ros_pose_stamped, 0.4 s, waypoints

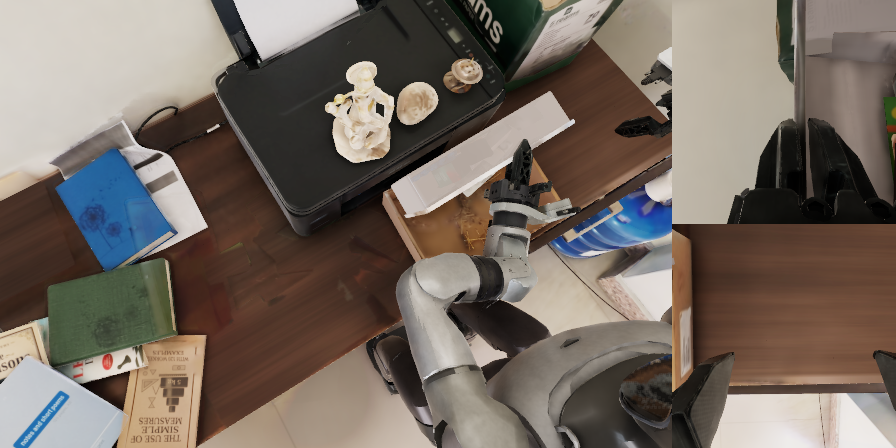R 280 -374 173, 37 -4 -93, 11 -99 8, 81. L 311 -155 191, 79 -60 15, 22 5 -97, 6. Camera 165 225 763, 26 -11 -96, -42 -91 -1
right_pose: {position: {x: 0.2802, y: -0.3739, z: 0.1728}, orientation: {x: 0.980, y: 0.061, z: 0.186, w: 0.032}}
right_gripper: {position: 0.0809}
left_pose: {position: {x: 0.3115, y: -0.1553, z: 0.1908}, orientation: {x: -0.236, y: 0.608, z: -0.647, w: 0.395}}
left_gripper: {position: 0.0059}

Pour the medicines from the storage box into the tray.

right_pose: {position: {x: 0.2799, y: -0.3744, z: 0.1736}, orientation: {x: 0.980, y: 0.061, z: 0.186, w: 0.029}}
right_gripper: {position: 0.0814}
left_pose: {position: {x: 0.2893, y: -0.1604, z: 0.1968}, orientation: {x: -0.154, y: 0.567, z: -0.667, w: 0.458}}
left_gripper: {position: 0.0000}
